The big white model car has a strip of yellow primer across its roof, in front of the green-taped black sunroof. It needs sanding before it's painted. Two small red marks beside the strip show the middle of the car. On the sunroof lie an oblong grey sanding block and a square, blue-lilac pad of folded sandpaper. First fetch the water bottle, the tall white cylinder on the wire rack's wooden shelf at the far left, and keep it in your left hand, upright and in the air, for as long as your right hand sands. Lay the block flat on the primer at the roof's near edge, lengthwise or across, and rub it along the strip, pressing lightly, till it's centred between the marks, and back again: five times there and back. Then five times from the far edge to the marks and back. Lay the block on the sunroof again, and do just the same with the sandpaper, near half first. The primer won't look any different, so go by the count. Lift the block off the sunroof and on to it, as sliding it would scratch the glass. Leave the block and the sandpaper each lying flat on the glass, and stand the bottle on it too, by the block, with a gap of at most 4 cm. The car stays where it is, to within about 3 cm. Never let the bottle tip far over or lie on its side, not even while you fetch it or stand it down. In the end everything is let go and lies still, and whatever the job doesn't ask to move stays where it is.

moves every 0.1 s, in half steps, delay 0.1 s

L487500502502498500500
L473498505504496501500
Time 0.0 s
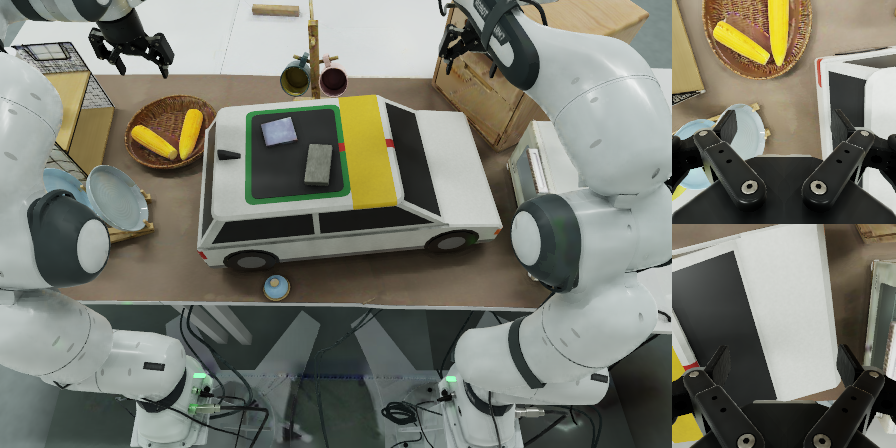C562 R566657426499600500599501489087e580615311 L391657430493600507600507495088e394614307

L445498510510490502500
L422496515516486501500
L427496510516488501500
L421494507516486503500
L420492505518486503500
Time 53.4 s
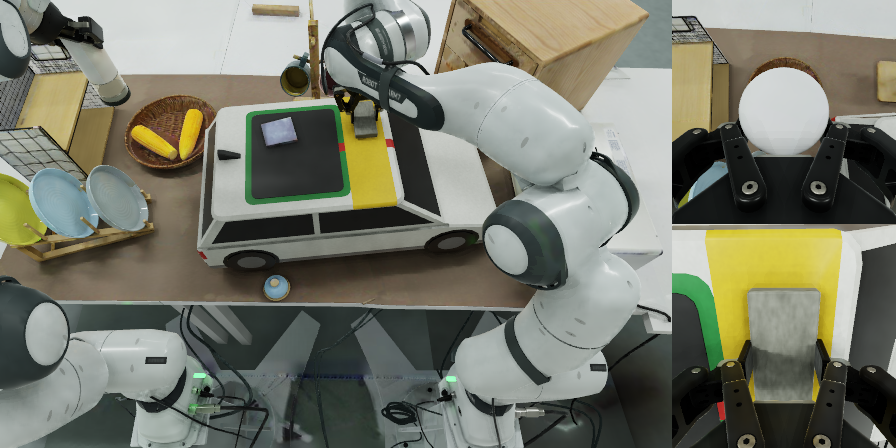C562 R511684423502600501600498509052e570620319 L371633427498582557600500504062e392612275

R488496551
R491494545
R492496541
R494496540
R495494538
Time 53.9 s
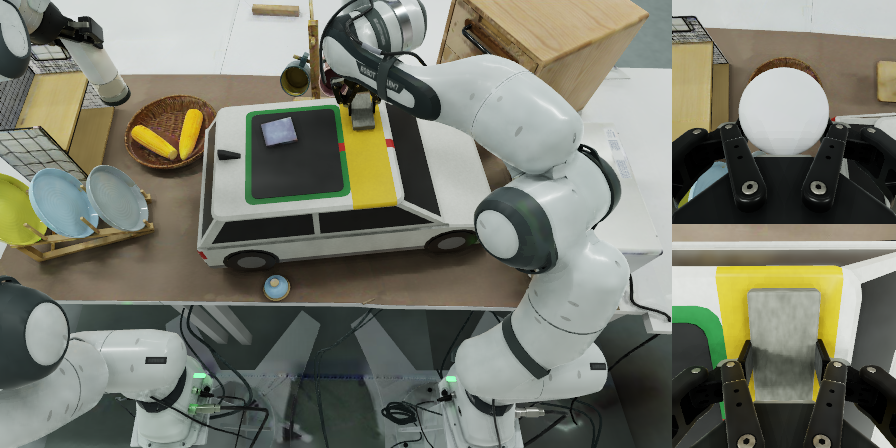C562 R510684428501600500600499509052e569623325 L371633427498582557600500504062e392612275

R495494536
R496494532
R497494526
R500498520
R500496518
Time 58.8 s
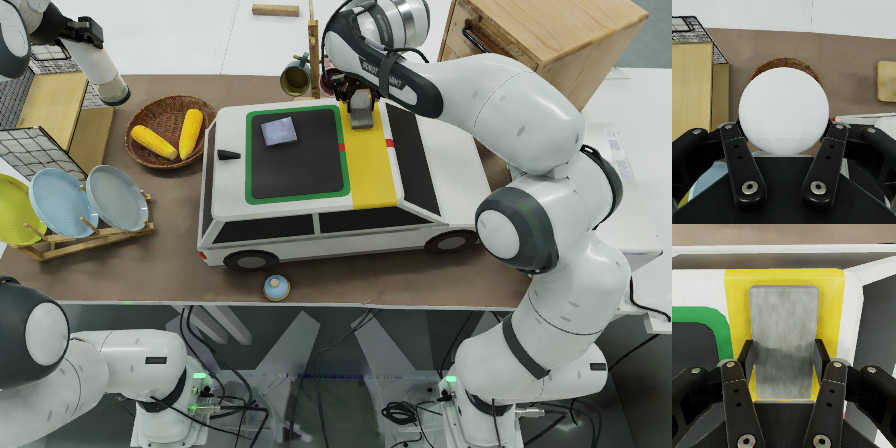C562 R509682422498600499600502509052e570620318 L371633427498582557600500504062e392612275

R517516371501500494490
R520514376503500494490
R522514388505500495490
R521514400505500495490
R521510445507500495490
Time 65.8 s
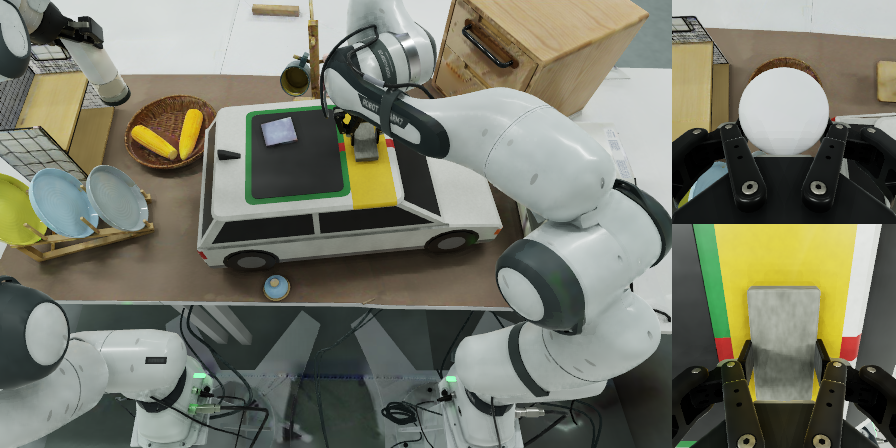C562 R511683406500600498600501509052e571614304 L371633427498582557600500504062e392612275

R494504593507500497490
R493504590507500497490
R491502590505500497490
R489500588
R490500571
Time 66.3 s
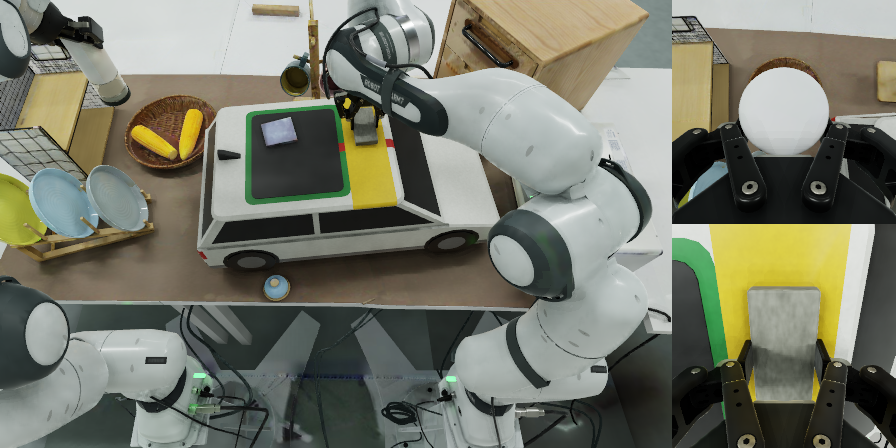C562 R511683419499600498599501510052e571618315 L371633427498582557600500504062e392612275

R489504567505502497490
R490506563507502497490
R491506559507502497490
R491506555507504497490
R494506554507504495490
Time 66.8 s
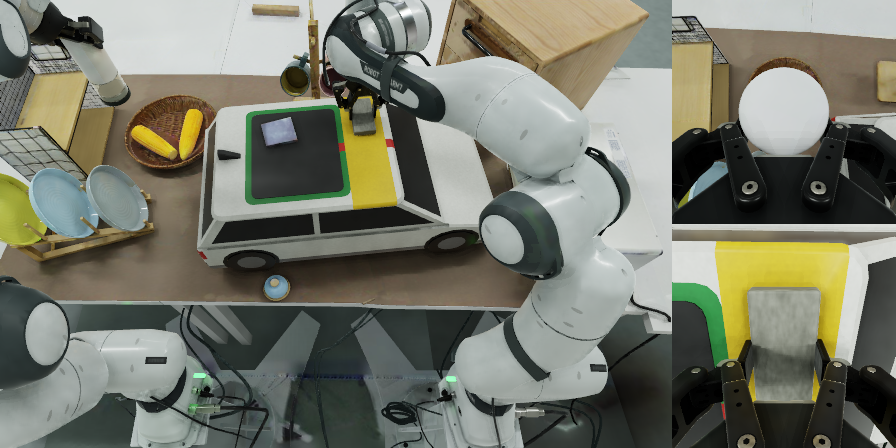C562 R510683424499600497599502511052e570621322 L371633427498582557600500504062e392612275

R494504552507504495490
R494504552507504495490
R494504550507504497490
R495504546507504497490
R496506544507504495490e492522533
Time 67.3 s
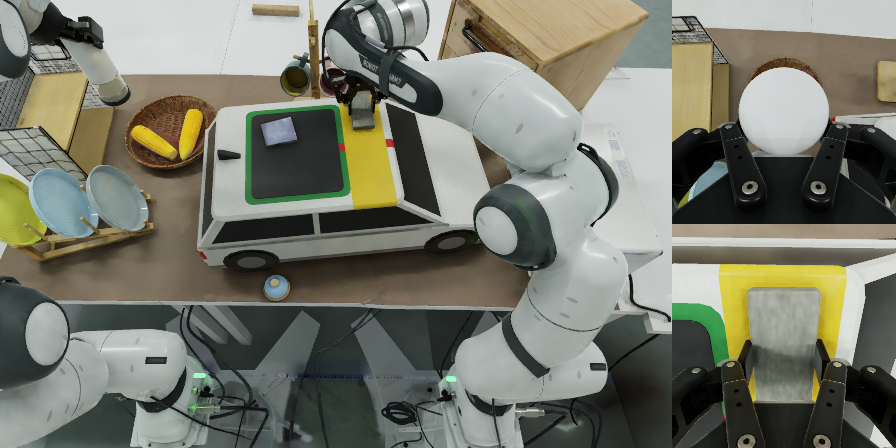C562 R510683427499600497599501511052e570623326 L371633427498582557600500504062e392612275

R496506542507504495490
R495504536507504497490
R495504536507504495490e491518525
R500500500500500500490
R500500500
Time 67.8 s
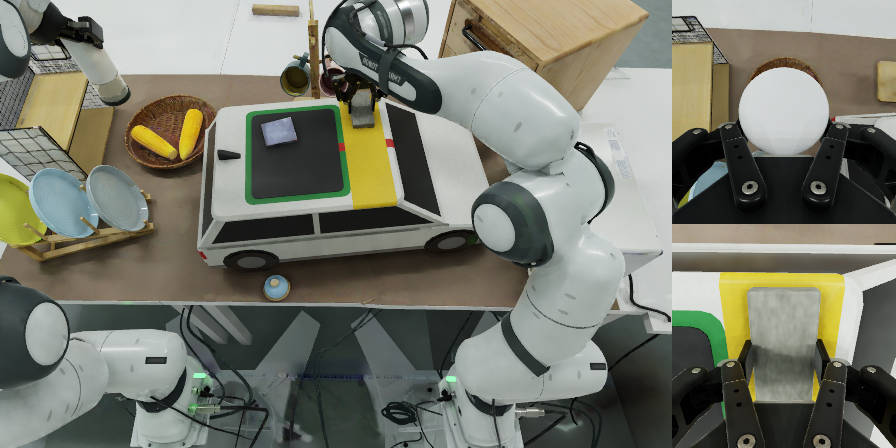C562 R510683429499600497599501511052e569624327 L371633427498582557600500504062e392612275

hold
hold
hold
hold
hold
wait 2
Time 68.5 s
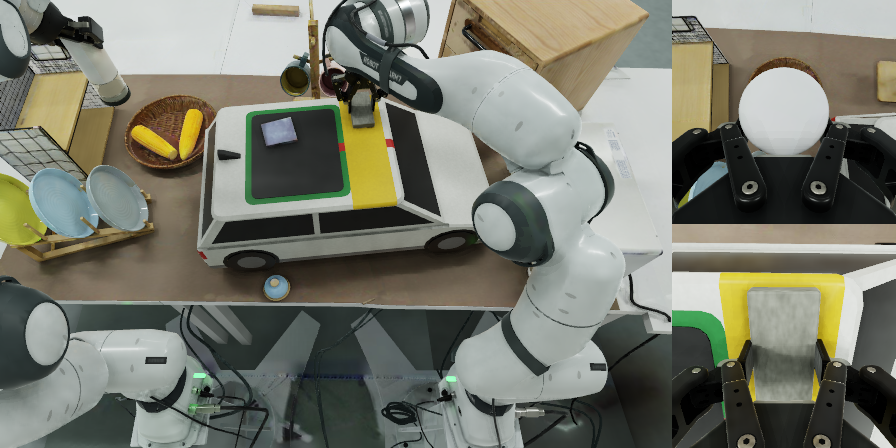C562 R510683429498600497599502511052e570624326 L371633427498582557600500504062e392612275

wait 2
R500502480505502497490
R499504461509504494490
R502506435509504494490
R504506415507504495490
R509502400505504497490
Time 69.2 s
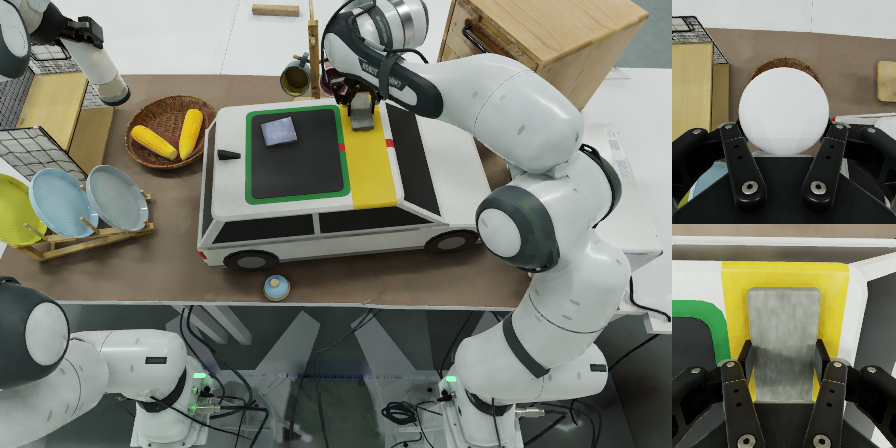C562 R509683424500600499599500511052e570621321 L371633427498582557600500504062e392612275

R514502397505506497490
R517502399504506499490
R519504402506504499490
R519504412506504499490
R520506418506502499490
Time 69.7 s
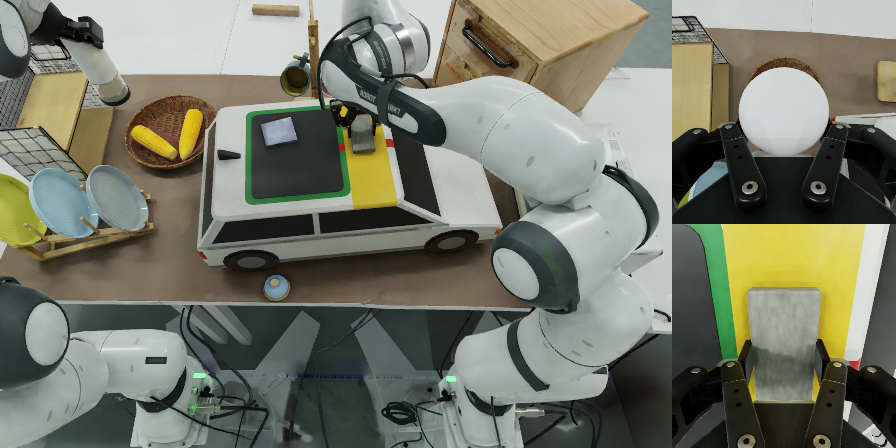C562 R510683405501600498600499509052e570614306 L371633427498582557600500504062e392612275

R517504456506502501490
R514500492506500501490
R509504526
R503506549
R501506567
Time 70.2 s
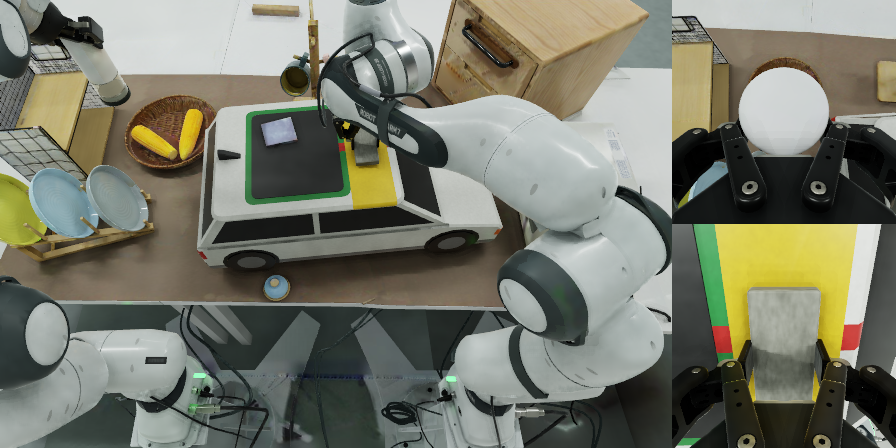C562 R511683401502600499600498509052e570613300 L371633427498582557600500504062e392612275

R500504584
R498502595
R493498598
R492494596
R490494594
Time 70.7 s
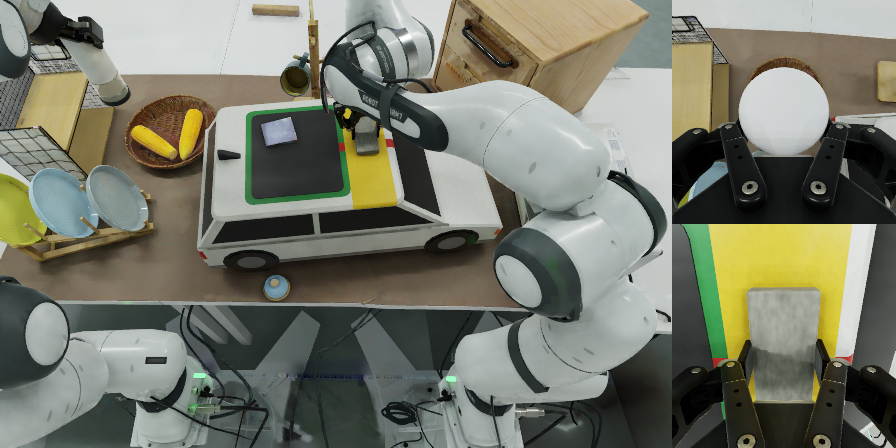C562 R512684413501600499600499510052e571616309 L371633427498582557600500504062e392612275

R487494589
R486494585
R487494569
R486494562
R489492559
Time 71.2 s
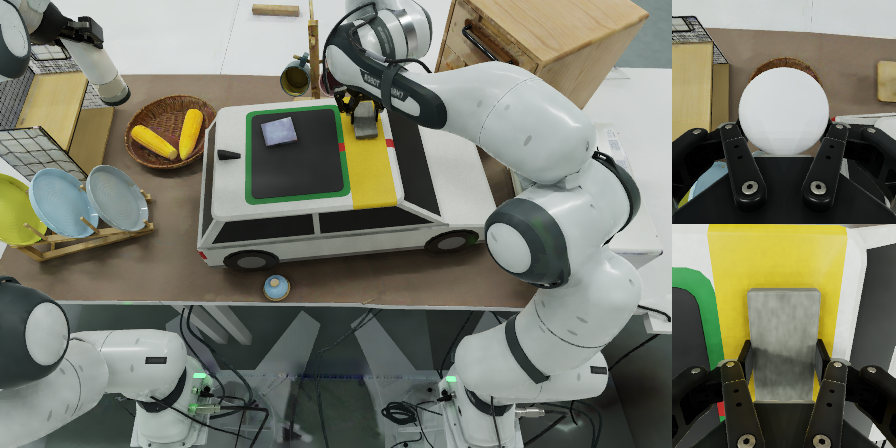C562 R511684422500600499599500511052e571619319 L371633427498582557600500504062e392612275

R489494557
R490494551
R491498547
R491496545504504499490
R494494544504504499490
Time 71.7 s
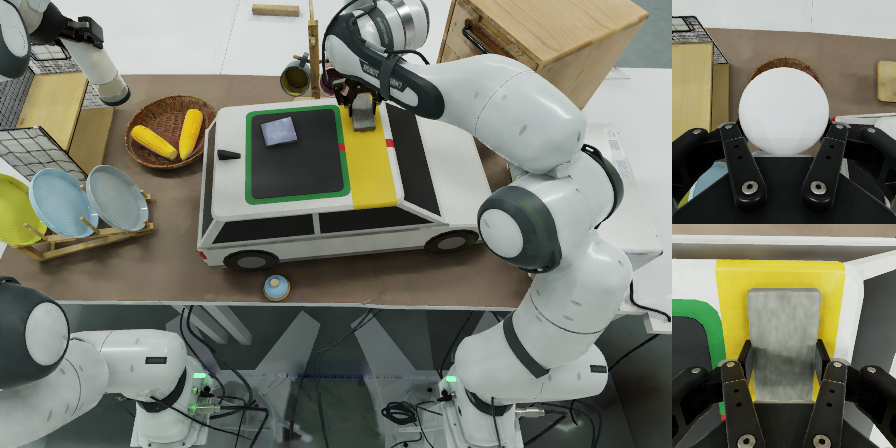C562 R510684427500600499599500511052e570623325 L371633427498582557600500504062e392612275

R494494544504504499490
R494496542505504497490
R495496536505504497490
R496496530505504497490
R497500526505504497490
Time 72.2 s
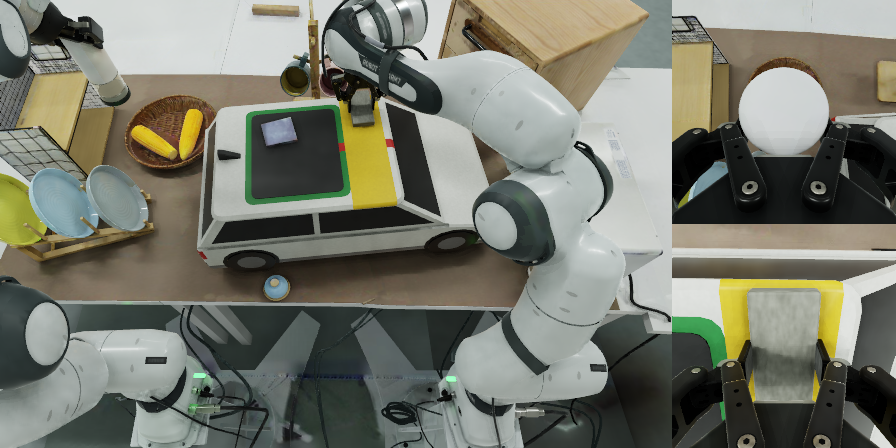C562 R509684430500600499599500511052e570625328 L371633427498582557600500504062e392612275

R498504522505504497490
R500500500500500500490
hold
hold
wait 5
R500494500
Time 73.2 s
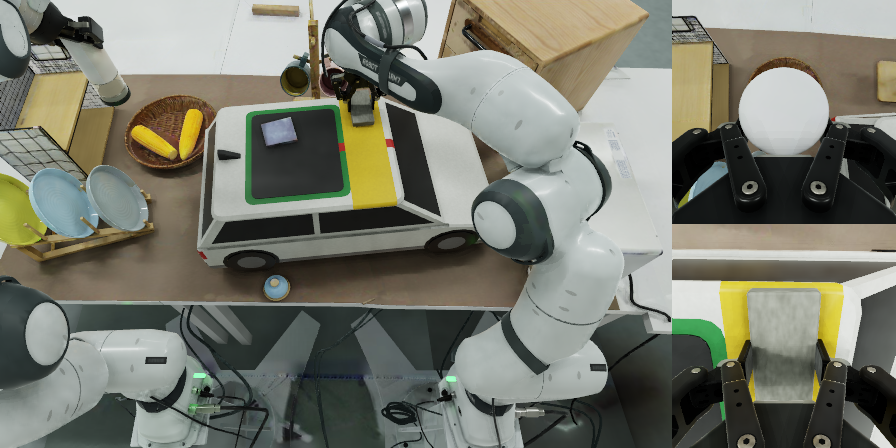C562 R509684430500600499599500511052e569625328 L371633427498582557600500504062e392612275

R500488500
R497476495
R493462493
R476452475
R461446462
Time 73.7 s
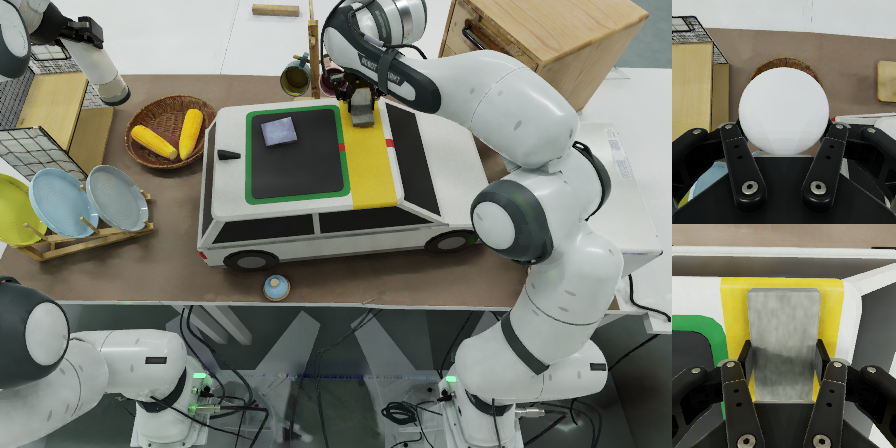C562 R508682428500600498599500512052e568624327 L371633427498582557600500504062e392612275

R446454445
R438462433
R436472429
R440482423
R442488421
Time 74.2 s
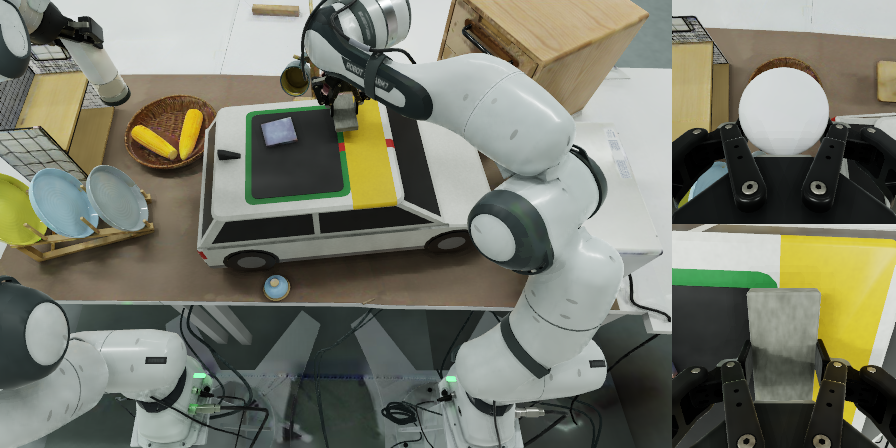C562 R496677416499600497599501513052e566622323 L371633427498582557600500504062e392612275

R442490423504506499490
R460490445504506499490
R457490447506506501490
R451490446506506501490
R441490438506504501490
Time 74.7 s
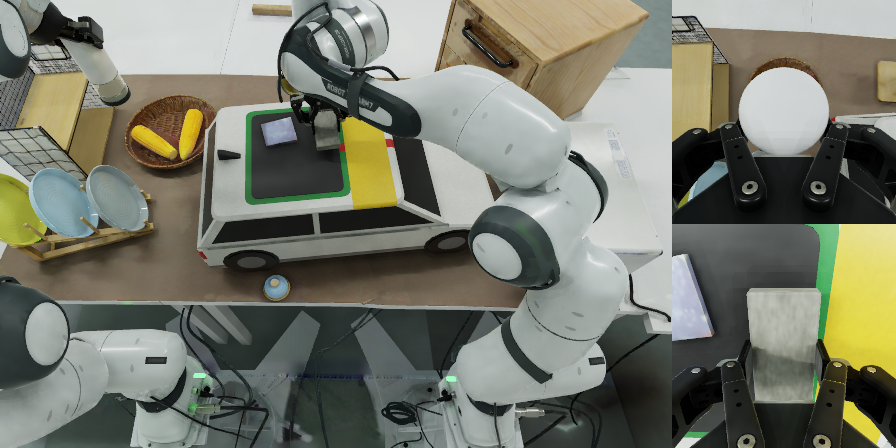C562 R488677405501600496599500513052e564620318 L371633427498582557600500504062e392612275

R452490454508504502490
R448490451507504503490
R447490449507506503490
R442492444507506503490
R455492459507506503490
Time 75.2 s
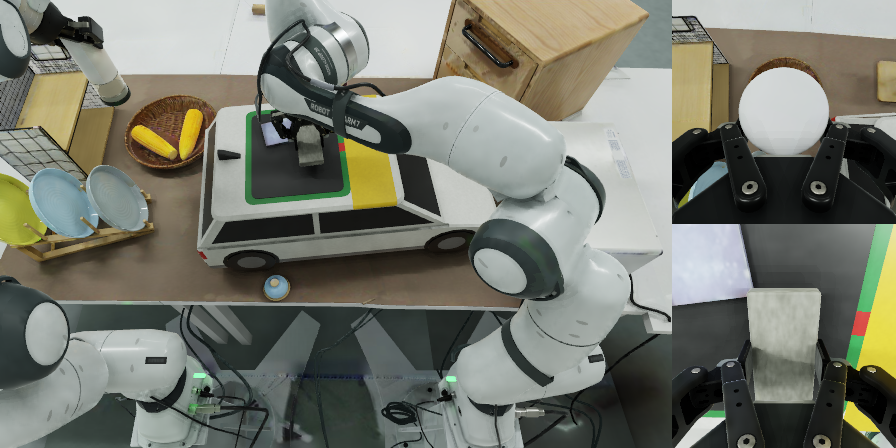C562 R478677394501600495599499513052e563619315 L371633427498582557600500504062e392612275

R458496463507504503490
R463500470507504503490
R465504473507506503490
R469502480507506503490
R476504487507506503490
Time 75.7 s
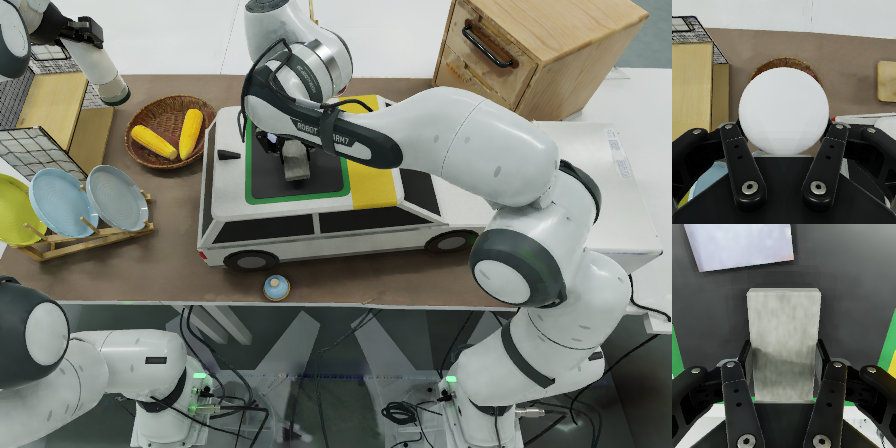C562 R472679387502600496599499513052e561618312 L371633427498582557600500504062e392612275

R483506493507504503490
R487508495507504505490
R488506498507504505490
R490506498507504503490
R492504500507504503490
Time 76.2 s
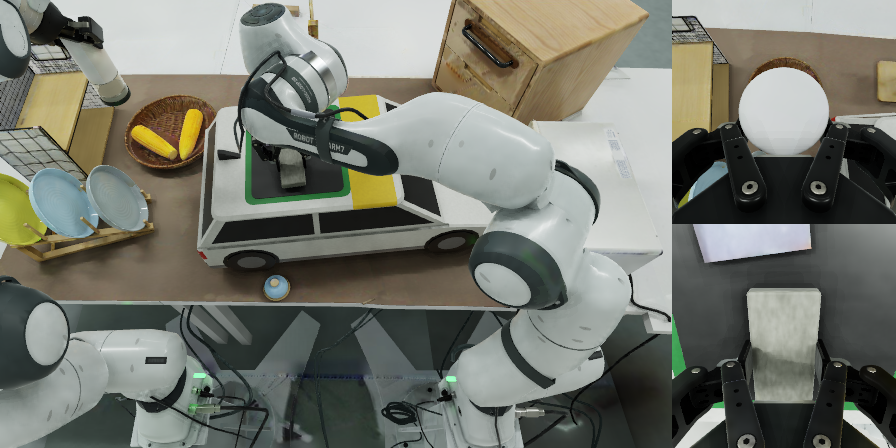C562 R470683386502600496599499513052e561618312 L371633427498582557600500504062e392612275

R491504502507504503490
R491504502507504503490
R491506502507504503490
R491506502506504503490
R491504502506504503490
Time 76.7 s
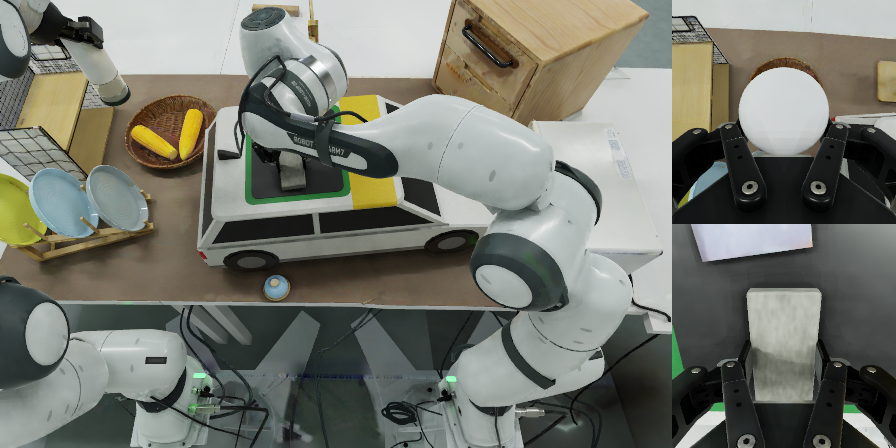C562 R470683386502600496599499513052e561618311 L371633427498582557600500504062e392612275

R491504502506504503490
R491504502506504503490
R491504502506504503490
R491504502506504503490
R491504502506504503490
R491504502504504503490
R491504502504504503490
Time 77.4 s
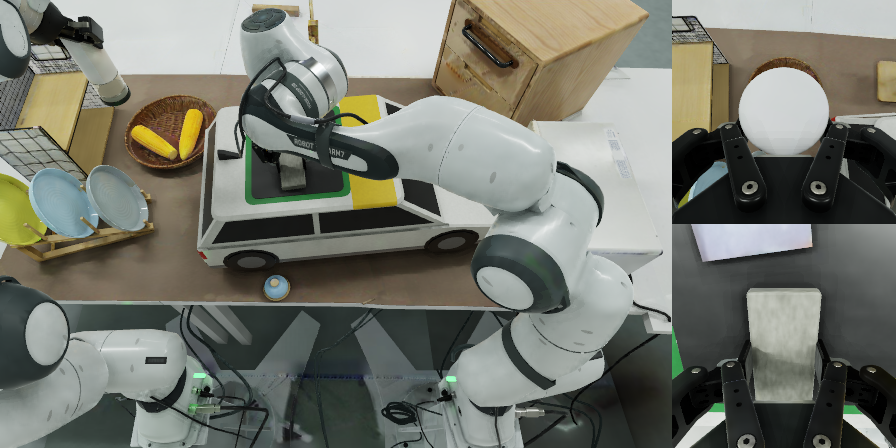C562 R470683386501600497599499513052e561618311 L371633427498582557600500504062e392612275

R491504502504504503490
R491504502
R491504502
R496500501504502503520
R500496500504502503520
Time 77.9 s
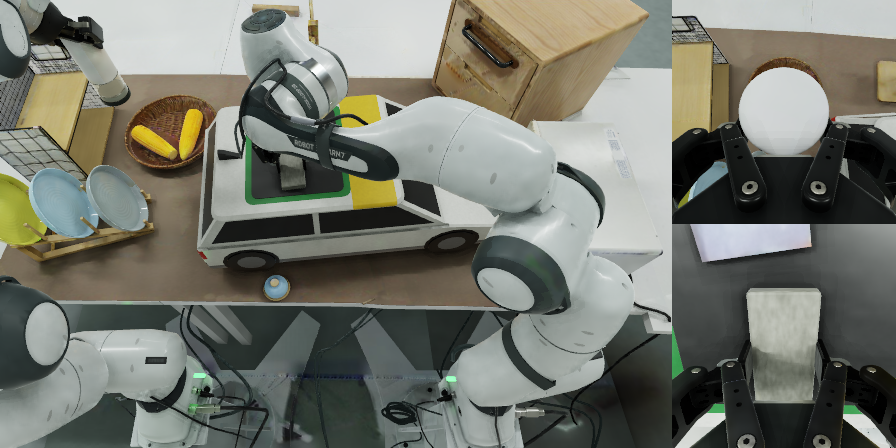C562 R470683386501600498599499512052e562618310 L371633427498582557600500504062e392612275

R500496500502502502520
R500496500502502502516
R498484500
R498476500
R498458502
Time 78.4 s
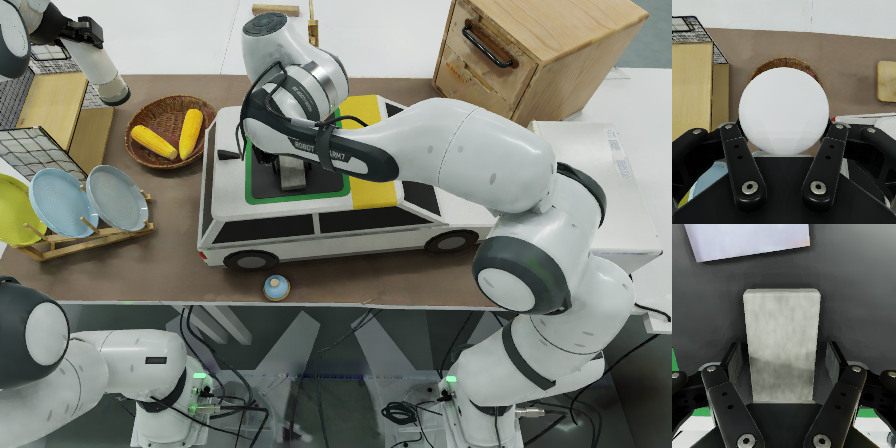C562 R471684386501600498599499512072e562617310 L371633427498582557600500504062e392612275

R497444504
R490432518502498502516
R488428532502494502516
R481440557500488500515
R474456581500482498500
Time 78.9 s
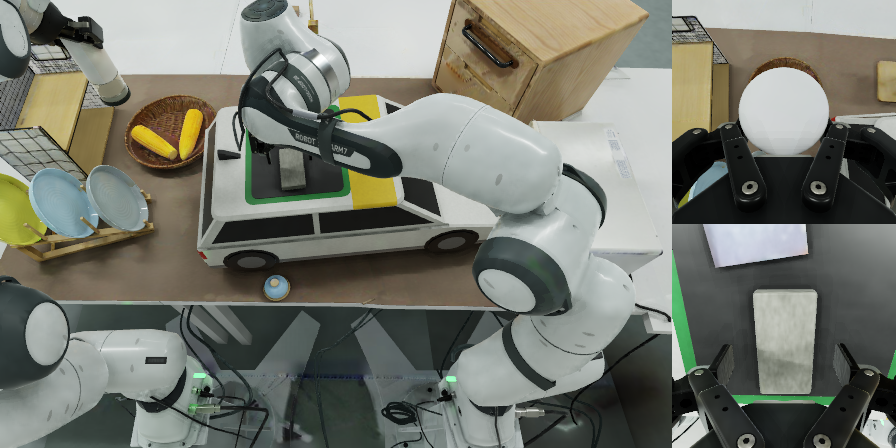C562 R470676388499600500599501513088e561619312 L371633427498582557600500504062e392612275

R473474578498482498500
R470488582496482499500
R473492578496482499500
R475492575498484500500
R479490567498486498500
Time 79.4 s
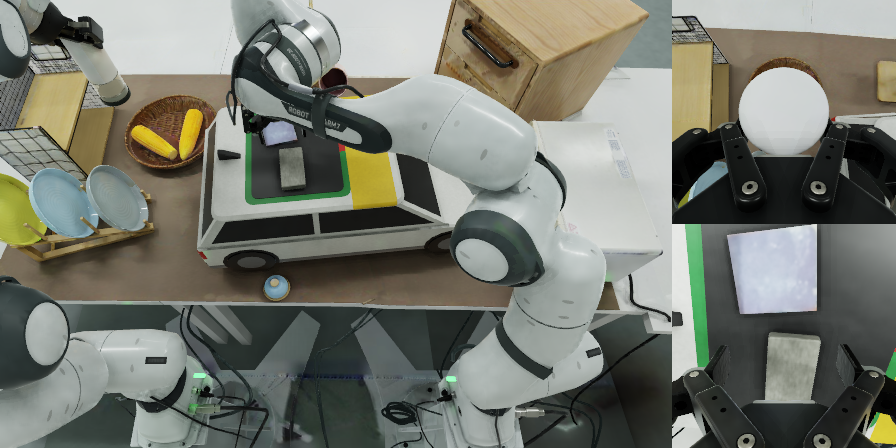C562 R465675402499600501597501523087e555626324 L371633427498582557600500504062e392612275

R487488548498490498500
R490490541498492498500
R495492538500492498500
R499492536500492498500
R501494535501492496500
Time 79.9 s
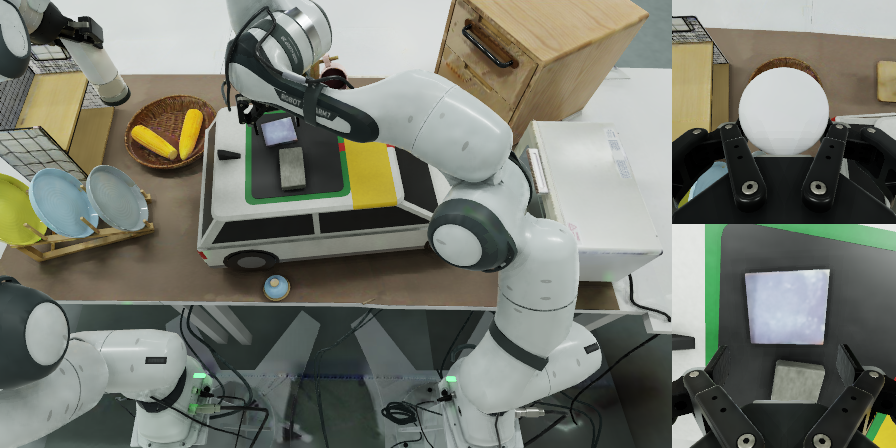C562 R462675406499600500596501527087e550633330 L371633427498582557600500504062e392612275

R501494535501494496500
R502494531501494496500
R503498527
R506502524
R508500520
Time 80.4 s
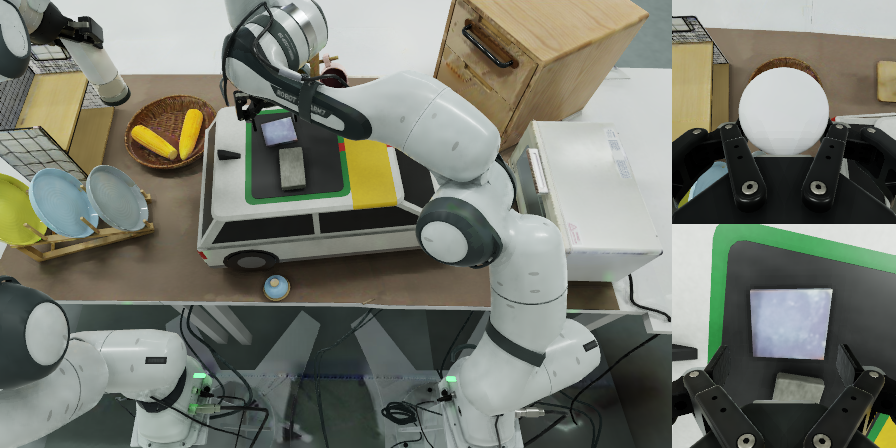C562 R461676409499600500596501529087e547636332 L371633427498582557600500504062e392612275

R511498516
R511494514
R513492515
R514492513
R514492513
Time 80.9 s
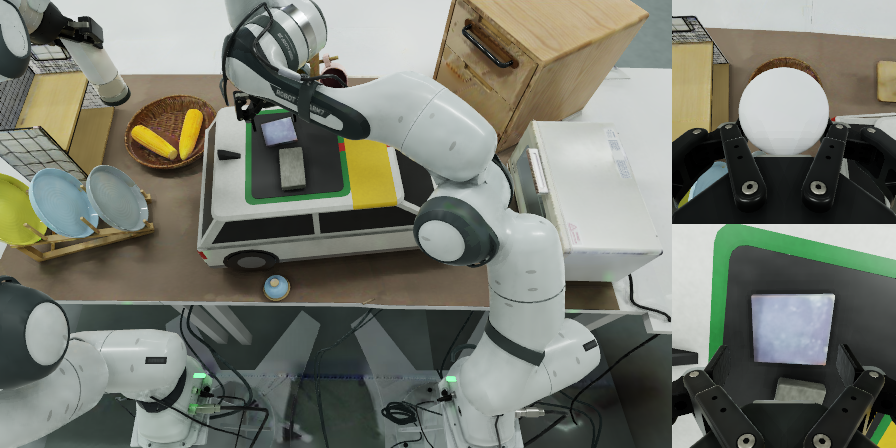C562 R461677410499600500595501530087e546638333 L371633427498582557600500504062e392612275

R510492512
R504492511
R501494506
R499496504
hold
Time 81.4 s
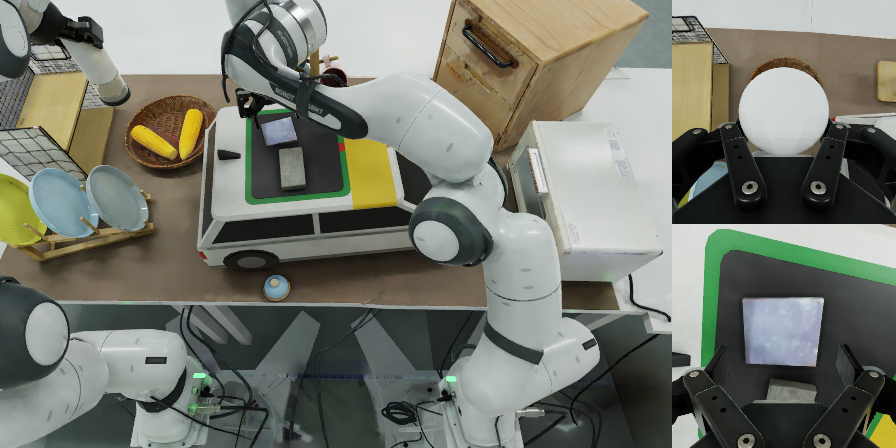C562 R462676412500600500595500530087e545639334 L371633427498582557600500504062e392612275

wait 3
R500504498
R500508498
R500518498
R500526498
R500534498
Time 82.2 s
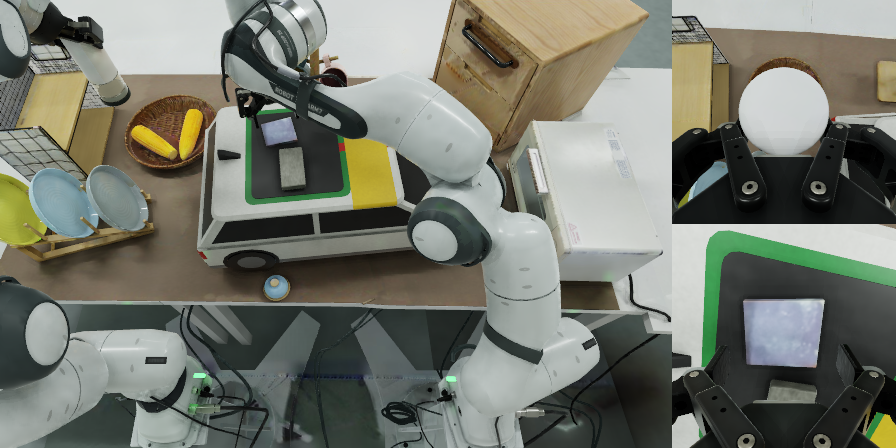C562 R462677411501600500595499531087e545640334 L371633427498582557600500504062e392612275

R500534500
R502532500
R502522498
R503516496
R503514494
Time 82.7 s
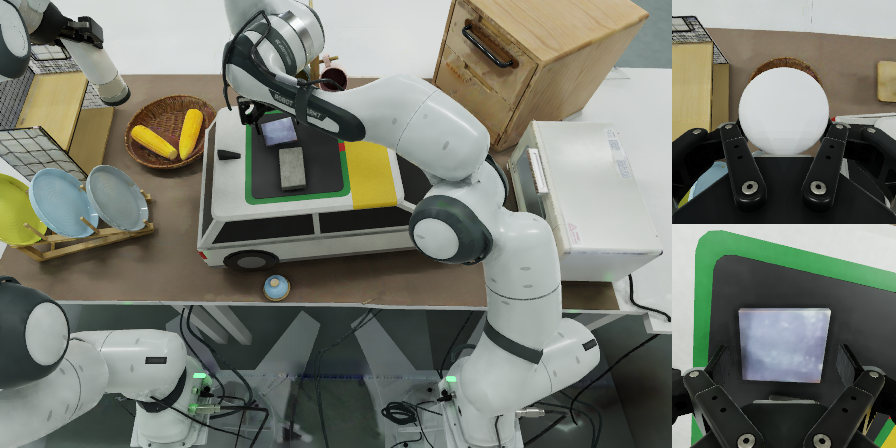C562 R461682412502600499595499531087e546639335 L371633427498582557600500504062e392612275

R502512492
R502512490
R502510490
R502508490
R502504490
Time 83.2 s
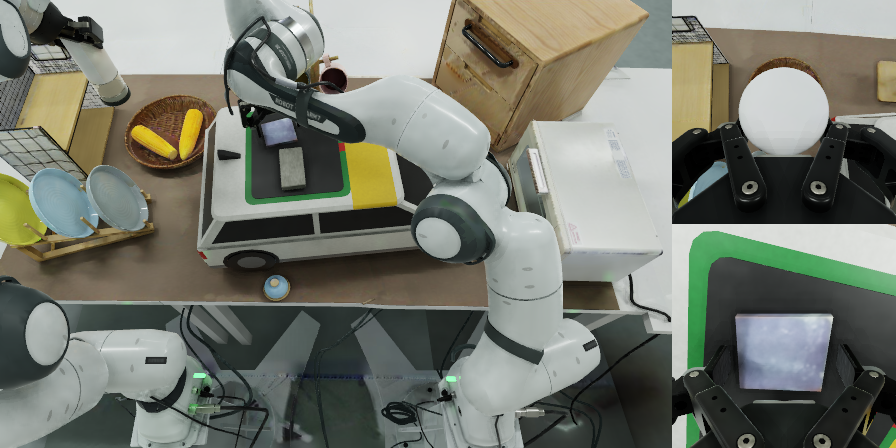C562 R462684413502600500595498531087e547639334 L371633427498582557600500504062e392612275

R502500490
R502500490
R500500490
R503504486
R501510484
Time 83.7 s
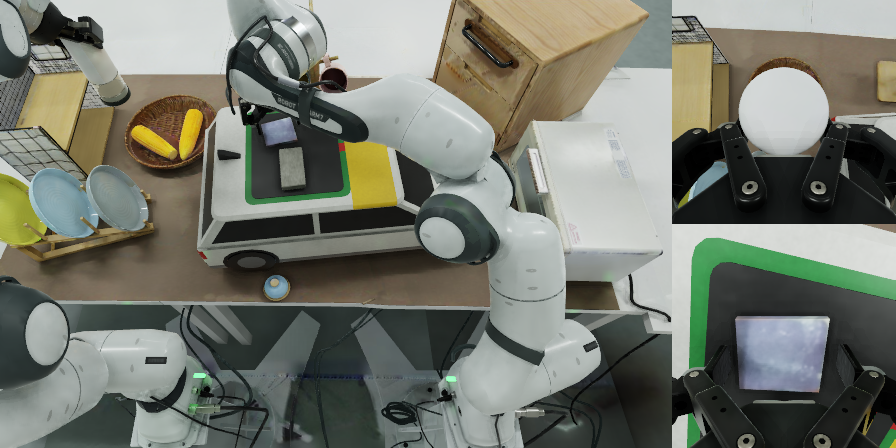C562 R462682413499600502595500530087e548637334 L371633427498582557600500504062e392612275

R501518484
R498520487
R497516493
R498508500
hold
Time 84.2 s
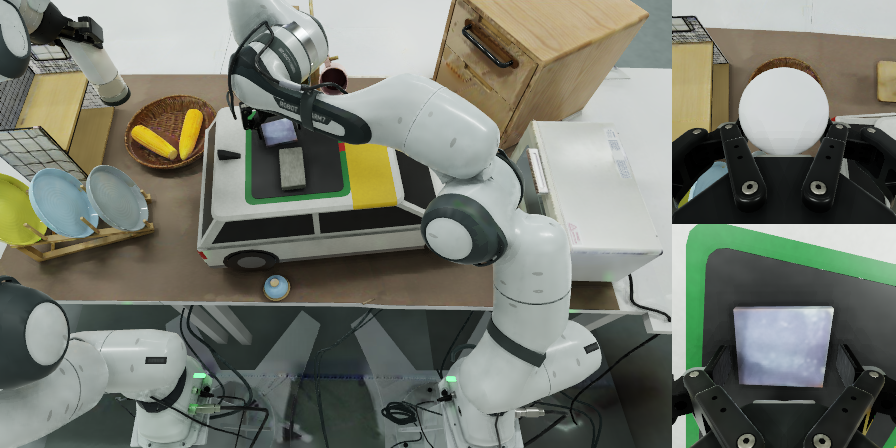C562 R462685411501600500595499530087e550635333 L371633427498582557600500504062e392612275

R499496504
R497496504
R498496502
R496496501
R498496502
R498496502
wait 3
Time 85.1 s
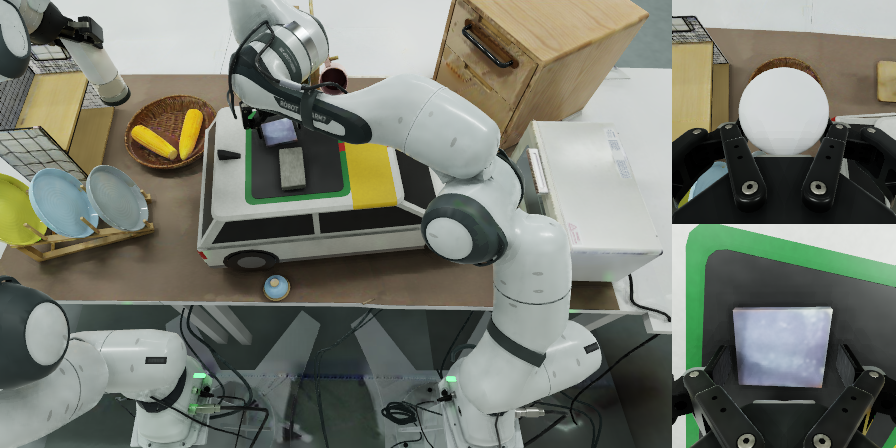C562 R462684411500600501595500530087e550635333 L371633427498582557600500504062e392612275

hold
hold
R498502500500498500460
R498502500500498500460
R498502500500498500460
R500504500500498500460
